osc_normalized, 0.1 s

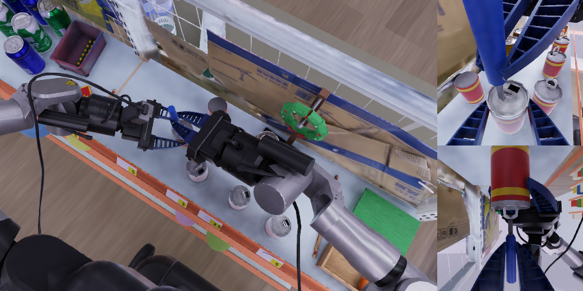R 377 222 185, 8 93 -36, -100 8 -1, 15. L 375 218 96, 39 -86 -34, -91 -41 0, 51. Camera 201 4 843, 25 15 -96, 52 -85 0

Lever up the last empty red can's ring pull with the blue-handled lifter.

[-0.004, -0.016, 0.009, 0.000, 0.000, 0.000, 1.00, 0.000, 0.000, 0.000, 0.000, 0.000, 0.000, 0.20]
